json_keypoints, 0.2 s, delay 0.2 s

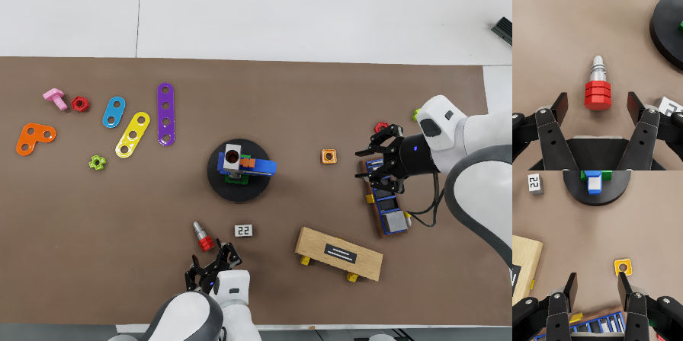R 563 -241 202, 1 44 -90, 99 -9 -4, 49. L 356 126 52, 51 35 -78, 56 -83 -1, 73. Camera 459 9 765, 16 -2 -99, 0 -100 2
{"right": {"points": [561.4, -294.0, 309.6, 528.2, -238.0, 203.1, 596.8, -244.5, 200.6]}, "left": {"points": [293.9, 84.0, 146.5, 381.4, 87.2, 52.1, 329.6, 164.6, 52.7]}}

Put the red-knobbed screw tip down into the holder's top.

{"right": {"points": [561.5, -294.0, 309.6, 528.5, -238.0, 203.1, 596.6, -244.4, 200.6]}, "left": {"points": [299.7, 87.8, 130.0, 382.9, 97.5, 35.7, 339.6, 162.2, 36.2]}}
